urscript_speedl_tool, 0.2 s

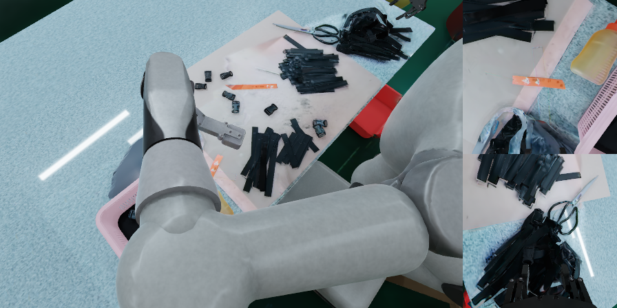R 547 623 786, -58 81 6, -42 -37 83, 45. L -134 657 301, -6 100 0, -29 -2 -96, 40. Camera 795, 0 92 39, 100 0 0

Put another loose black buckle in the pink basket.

speedl(in_tool([0.000, 0.000, 0.000, 0.00, 0.00, 0.00]), a=5) # right
rq_move(86) # right
speedl(in_tool([0.025, -0.300, 0.022, 0.06, -0.17, 0.17]), a=5) # left
rq_move(105) # left
